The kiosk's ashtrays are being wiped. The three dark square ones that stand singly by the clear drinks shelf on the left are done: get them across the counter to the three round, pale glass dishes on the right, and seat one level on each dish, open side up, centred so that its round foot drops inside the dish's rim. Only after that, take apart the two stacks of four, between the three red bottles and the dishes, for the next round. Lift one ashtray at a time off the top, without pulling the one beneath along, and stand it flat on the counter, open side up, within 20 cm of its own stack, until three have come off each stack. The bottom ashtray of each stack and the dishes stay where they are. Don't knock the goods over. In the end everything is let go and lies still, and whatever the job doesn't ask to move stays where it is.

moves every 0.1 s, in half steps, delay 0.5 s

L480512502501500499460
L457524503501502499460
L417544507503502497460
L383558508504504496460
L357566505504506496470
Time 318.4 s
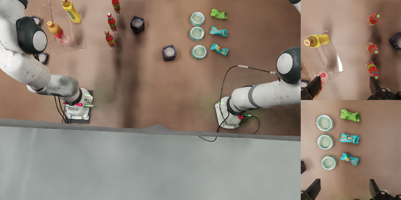C580 R627695420499600491600501495088e634638307 L400700443496600494599503487088e376640331

L346568502506508495479
L343564499506510495489
L344558498507510493500
L346548499507512493500
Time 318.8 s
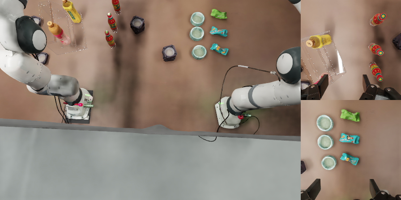C580 R627695420499600491600501495088e634638307 L393704445496600494599503487061e375640331

L347540501507512493500
L347540503506512495500
L348542510506512495500
L353560516506512495500
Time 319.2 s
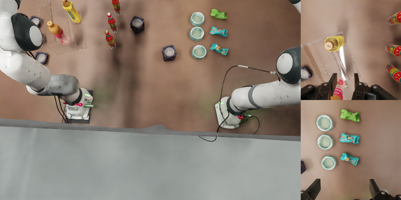C580 R627695420499600491600501495088e634638307 L369715448497600495599502484035e371640331

L357576521504512496500
L361592522502512496500
L366600524500512497500
L368606527500512497500
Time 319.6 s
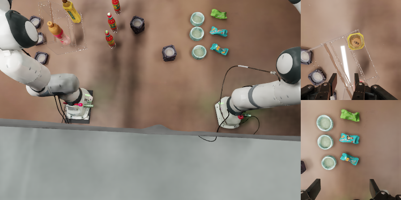C580 R627695420499600491600501495088e634638307 L343722447498600498598501480036e367640332

L368608530501510499500
L369610531501510499500
L369612531501510499500
L371614533501510499500
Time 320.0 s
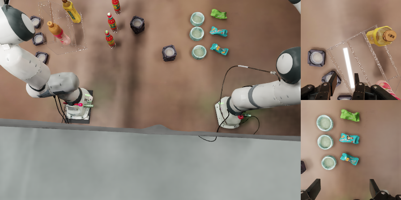C580 R627695420499600491600501495088e634638307 L323731448499600499597501476036e363642336

L371616533501508499500
L375616535501508499500
L378616535501506499500
L393600534501506499500
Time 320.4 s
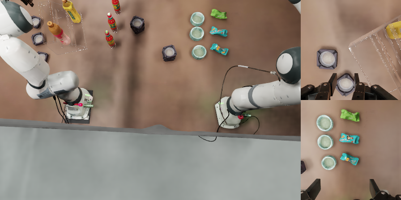C580 R627695420499600491600501495088e634638307 L300750449499600499596501472036e355649347

L409586533503506497500
L442552531
L467524529
L487504528
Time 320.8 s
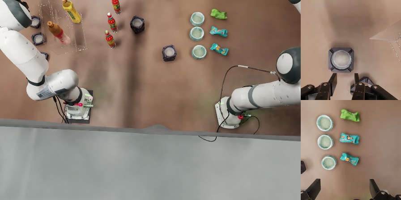C580 R627695420499600491600501495088e634638307 L282768450499600499595500469036e346659357

L497494524
L502492520
L502494514
L502498509
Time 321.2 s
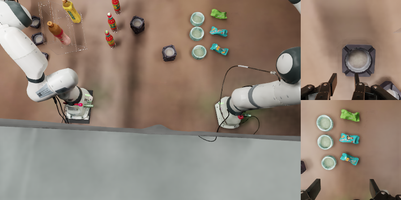C580 R627695420499600491600501495088e634638307 L269781451499600498595500467036e339669364

L503502503
L501504499
L503502497
hold
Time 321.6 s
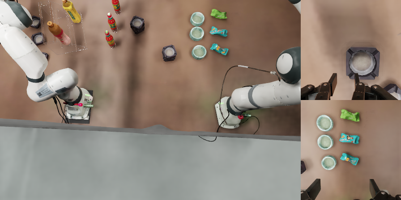C580 R627695420499600491600501495088e634638307 L268781454499600500594501467036e338671365

hold
hold
hold
hold
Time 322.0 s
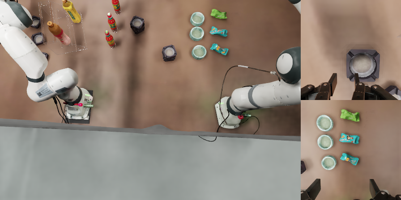C580 R627695420499600491600501495088e634638307 L268781455500600501594500466036e337672365

hold
L501524501
L504548504
L504572504
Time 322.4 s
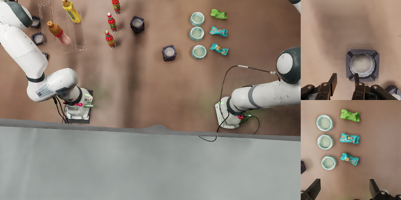C580 R627695420499600491600501495088e634638307 L268781455500600500594500466036e337673365

L501588507
L495584510
L491572511
L489552512
L489538512504500504500
L489520512504502504500
L489510512504502504500
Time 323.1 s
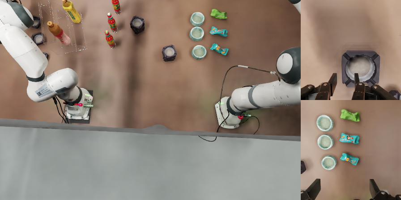C580 R627695420499600491600501495088e634638307 L270790454502600498594498466036e336676367

L489504512504500504500
L489502512504500504500
L491504511504500504500
L491506508504500504500
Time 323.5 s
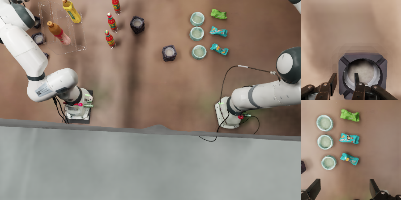C580 R627695420499600491600501495088e634638307 L270798454502600498594497466036e335680369

L493506507504500504464
L496506504503500503464
L499504501501500501468
L501500499500500500478
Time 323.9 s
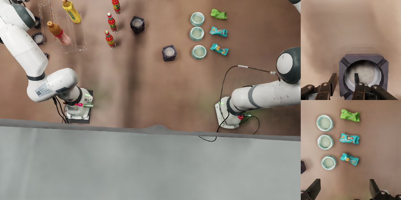C580 R627695420499600491600501495088e634638307 L270798454502600498594498466036e335680369

L503498494500500500487
L505498493500500500489
L508488488500500500489
L512478481500500500489
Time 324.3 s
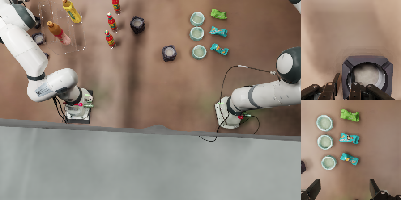C580 R627695420499600491600501495088e634638307 L269799456500600500594500466018e335681370

L514458479
L515438478
L512416484
L511404485
L514424479
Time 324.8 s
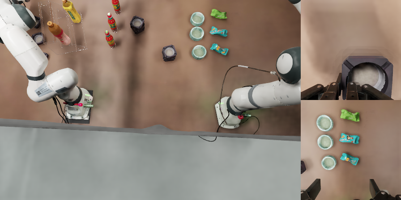C580 R627695420499600491600501495088e634638307 L268799456500600500594500466012e335681370

L515448475493500498490
L514472471493500498490
L514486471493500498490
L513490472493500498490
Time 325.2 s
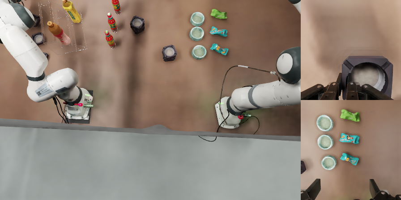C580 R627695420499600491600501495088e634638307 L268793457499600502594501466012e336678368

L511488474493500498490
L510486478493500498490
L507486483
L505490490
